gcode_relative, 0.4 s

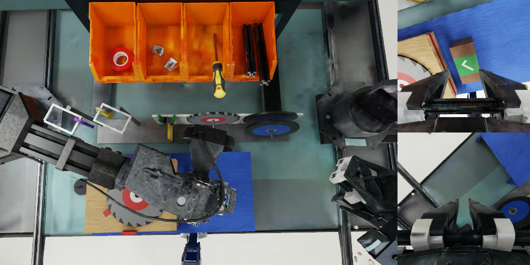R -211 -283 241, -20 17 -96, 65 76 0, 17. L -191 -6 156, 0 1 -100, -23 -97 -1, 50. Camera -147 -6 682, 16 -2 -99, -2 -100 2

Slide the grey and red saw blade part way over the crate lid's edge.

T1 G91 G1 X0.0 Y0.0 Z0.0 A0.0 B0.0 C0.0 S17.5
T2 G91 G1 X-6.0 Y29.4 Z29.5 A-0.4 B-0.3 C-46.0 S50.4
